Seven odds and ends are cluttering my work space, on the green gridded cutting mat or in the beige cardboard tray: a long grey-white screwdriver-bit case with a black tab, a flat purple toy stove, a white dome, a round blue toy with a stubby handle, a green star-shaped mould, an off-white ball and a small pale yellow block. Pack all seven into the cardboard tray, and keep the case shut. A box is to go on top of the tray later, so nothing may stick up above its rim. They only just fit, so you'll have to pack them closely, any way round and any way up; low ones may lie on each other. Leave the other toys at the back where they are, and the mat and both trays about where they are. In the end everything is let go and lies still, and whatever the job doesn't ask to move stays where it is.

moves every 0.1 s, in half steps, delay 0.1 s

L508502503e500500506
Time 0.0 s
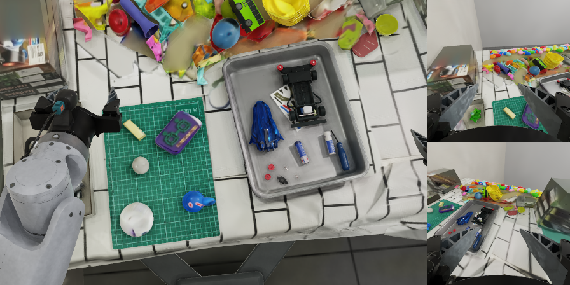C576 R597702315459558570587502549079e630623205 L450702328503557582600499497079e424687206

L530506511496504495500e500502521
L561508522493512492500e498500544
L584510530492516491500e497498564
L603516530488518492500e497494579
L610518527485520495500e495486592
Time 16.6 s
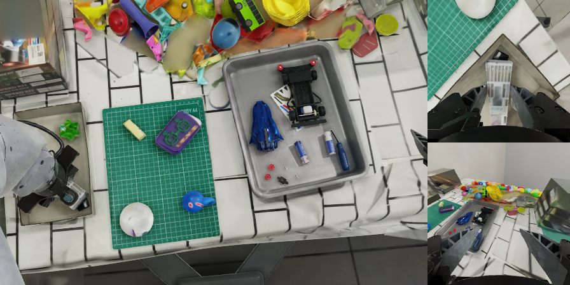C576 R597702315459558570587502549079e630623205 L427747292500600500441500419040e440607275

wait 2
L500502497
L500504494500498500490
L501510492500496500490
L501514492
L502514493
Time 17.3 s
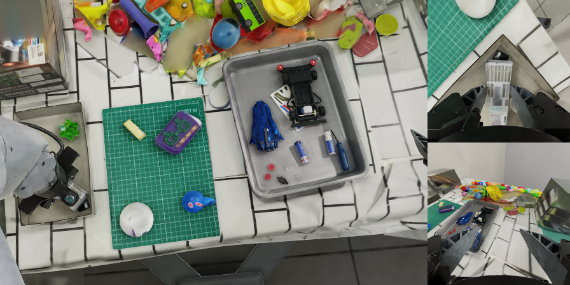C576 R597702315459558570587502549079e630623205 L427748291500600500442500418040e440607275

L502512499
L502510499
L500506500
L500504500502498499514
L500504500502498499512
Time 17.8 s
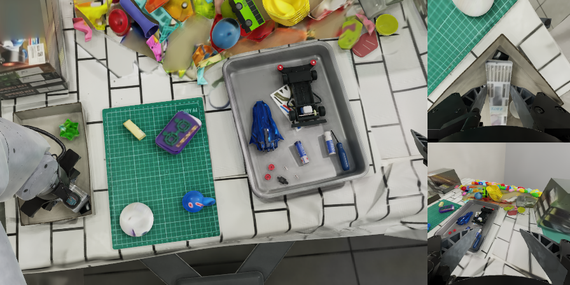C576 R597702315459558570587502549079e630623205 L427750291500600500443500418044e439609275

L500504497500500500507
hold
hold
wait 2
L500490500
L500482500
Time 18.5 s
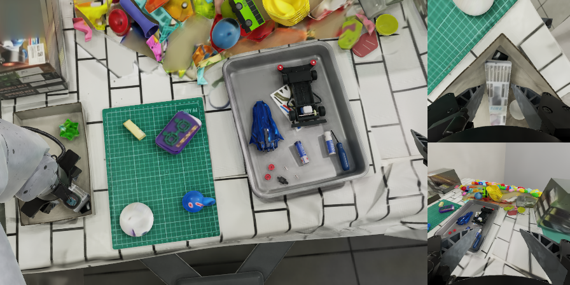C576 R597702315459558570587502549079e630623205 L427749290500600500443500418051e439607275

L498462501
L498448501
L497438527500494500500
L498434549500490500500
L497460595503482500500
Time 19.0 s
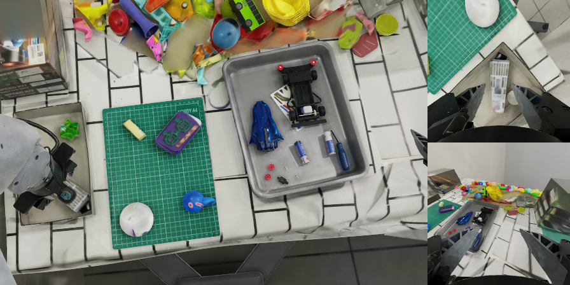C576 R597702315459558570587502549079e630623205 L427737297501600499448500414051e440603274

L498488623503474500500
L500506616501478502500
L501514597501482502500
L502514567502488499500
L500512543502492499500
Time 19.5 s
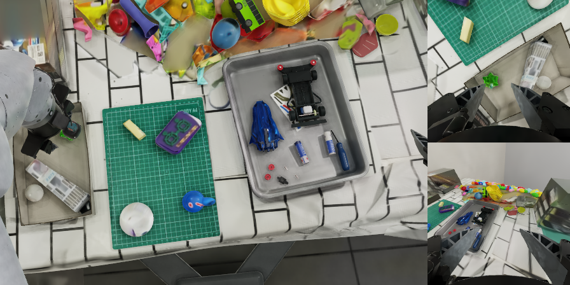C576 R597702315459558570587502549079e630623205 L427737320500600500463500407051e441608276

L499506520
L498502504
hold
hold
L499512498497504500500
L497522500497508500500
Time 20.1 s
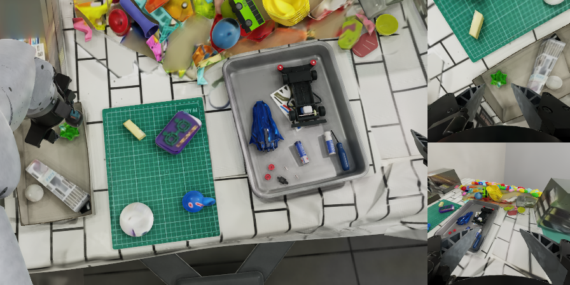C576 R597702315459558570587502549079e630623205 L427739322500600500464500407051e441613277

L499536498
L502542499
L503538497
L502530499
L501518502
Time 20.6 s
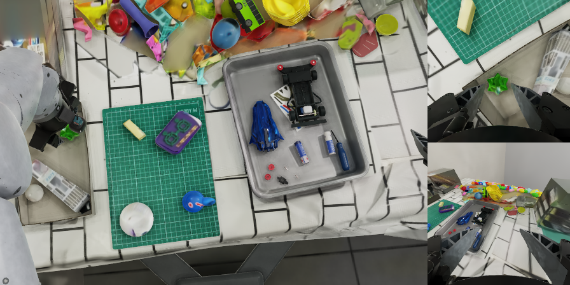C576 R597702315459558570587502549079e630623205 L426748322500600500462500408051e441619278

L501510502
L501502502501500502477
L501500502500500500477
L501498502500500500488
L501498502500500500489
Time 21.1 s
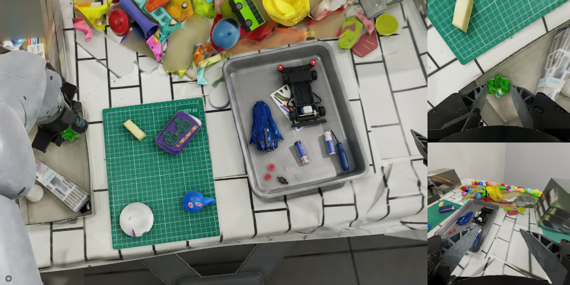C576 R597702315459558570587502549079e630623205 L426749322500600500462500407040e442621278

L502500499500500500489
L501498502500500500489
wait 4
L500490500
L500482500
L499462498
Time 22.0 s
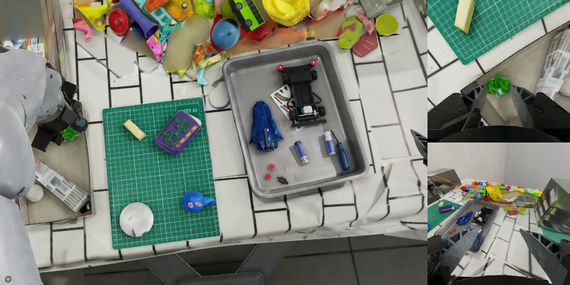C576 R597702315459558570587502549079e630623205 L427747322500600500462500407040e442618278

L498448494
L493448477502518499490
L488458455500536500490
L483478425498552501490
L484492411500564500490
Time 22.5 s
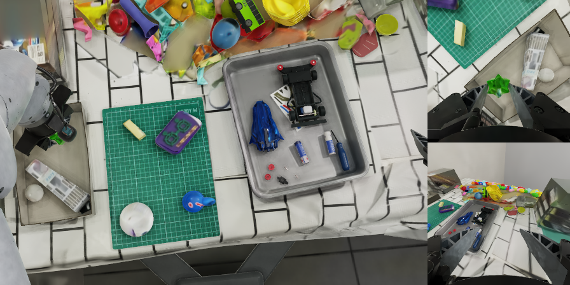C576 R597702315459558570587502549079e630623205 L425737314500600501439501421040e442606275

L484500395497566500490
L481500398497566500490
L485502402499564498490
L486502407499560498490
L490502427497542500490
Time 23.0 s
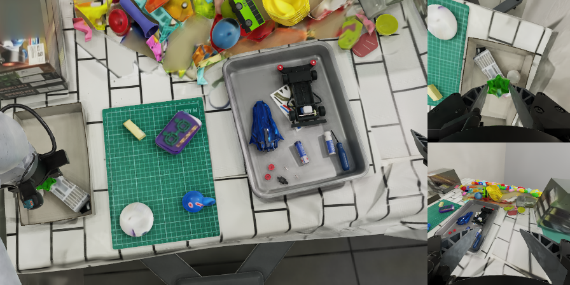C576 R597702315459558570587502549079e630623205 L421737289500600500404500472040e442599273

L491502450500528500490
L496502477500514500490
L499500490
L502500499
hold
